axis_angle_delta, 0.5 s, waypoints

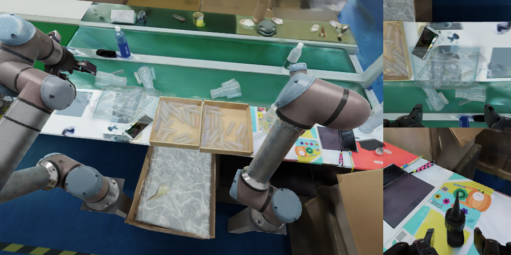R 481 -595 75, -50 -37 -78, -57 82 -2, 59. L 370 439 421, 46 -1 -89, 1 100 -1, 87. Camera -171 -30 1003, 51 3 -86, 11 -99 2

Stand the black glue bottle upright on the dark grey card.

right position: -1.2 -0.8 -1.6; rotation: -0.26 0.87 0.41 5.0; gripper: 6.0
